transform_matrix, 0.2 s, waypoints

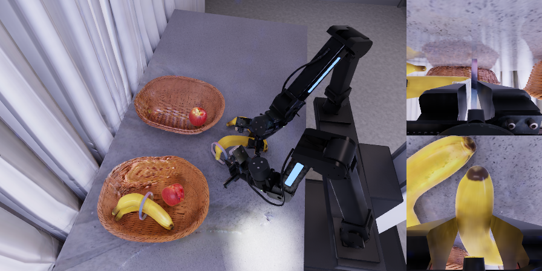R 312 -62 57, 41 -5 -91, 11 99 0, 37. L 385 28 56, 69 -58 -43, 65 76 0, 9. Camera 407 532 958, 7 -55 -83, -99 -13 0
right matrix: -0.904 0.111 0.412 0.312 0.101 0.994 -0.046 -0.062 -0.415 0.000 -0.910 0.057; gripper: 0.037
left matrix: -0.328 0.646 0.690 0.385 0.275 0.764 -0.584 0.028 -0.904 -0.002 -0.428 0.056; gripper: 0.009

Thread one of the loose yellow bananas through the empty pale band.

right matrix: -0.907 -0.070 0.415 0.324 -0.063 0.998 0.029 -0.060 -0.416 0.000 -0.909 0.053; gripper: 0.000
left matrix: -0.331 0.638 0.695 0.385 0.266 0.770 -0.580 0.027 -0.905 -0.008 -0.425 0.043; gripper: 0.000
